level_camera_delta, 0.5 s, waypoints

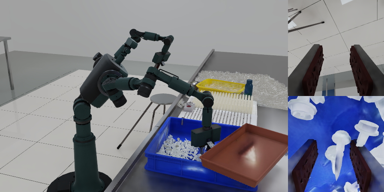R 302 805 1359, 1 100 0, -89 1 -46, 30. L 98 653 2452, -37 89 27, -67 -5 -74, 23. Base. Camera 826, 0 34 94, 100 0 0

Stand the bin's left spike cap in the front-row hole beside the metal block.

R497494499501502501480 L500500499500501500499 B500500499
